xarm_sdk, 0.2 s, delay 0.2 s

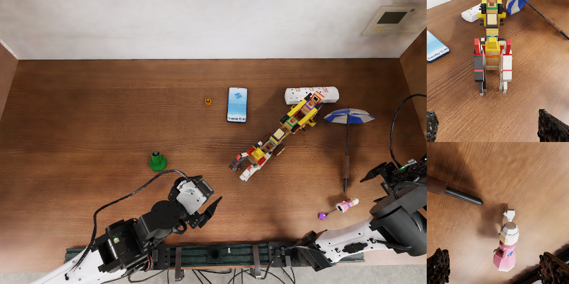R 173 -463 99, -5 28 -96, -90 -44 -8, 62. L 161 30 203, 60 -69 -41, -76 -65 -1, 74. Camera 14 29 860, 39 -2 -92, -2 -100 1
right.set_servo_cartesian([173.2, -463.3, 98.6, -175.4, 15.8, -62.8])
right.set_gripper_position(561)
left.set_servo_cartesian([160.9, 30.3, 203.4, -178.2, -65.6, -50.9])
left.set_gripper_position(671)

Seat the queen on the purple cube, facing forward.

right.set_servo_cartesian([154.1, -458.3, 88.2, -175.3, 16.4, -67.4])
right.set_gripper_position(565)
left.set_servo_cartesian([160.8, 30.3, 203.5, -178.2, -65.6, -50.9])
left.set_gripper_position(669)
